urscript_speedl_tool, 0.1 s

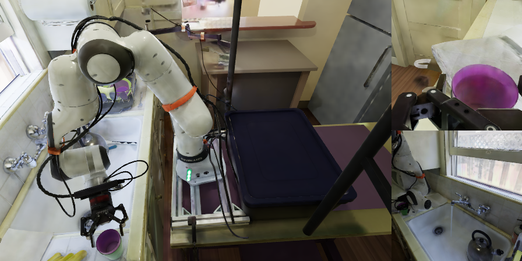R -288 764 289, 37 31 -88, -92 0 -39, 89. Camera 862, 0 67 74, 100 0 0

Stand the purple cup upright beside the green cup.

speedl(in_tool([0.000, 0.000, 0.000, 0.00, 0.00, 0.00]), a=5)
rq_move(0)
